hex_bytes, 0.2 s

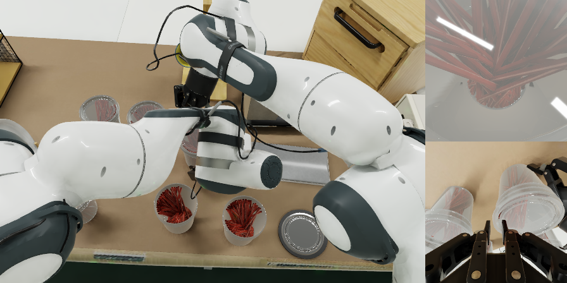R -50 716 503, -32 88 -34, 72 -1 -70, 22. L -1 845 456, -42 77 48, 75 0 66, 83. Camera 857, 3 85 53, 100 -4 0

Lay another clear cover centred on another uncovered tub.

800800800800800800C1D800800800800800800826
